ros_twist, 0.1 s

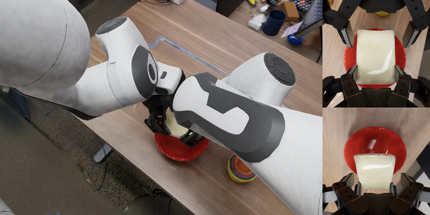R 448 159 134, -12 38 -92, -96 -29 0, 85. L 437 210 117, 11 -41 -90, -96 -28 2, 63. Camera 139 20 782, 41 31 -86, 62 -79 1

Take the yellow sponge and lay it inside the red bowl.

right_twist: {linear: {x: 0.000, y: 0.010, z: -0.029}, angular: {x: 0.00, y: 0.00, z: 0.00}}
right_gripper: {position: 0.085}
left_twist: {linear: {x: 0.000, y: 0.000, z: 0.000}, angular: {x: 0.00, y: 0.00, z: 0.00}}
left_gripper: {position: 0.045}
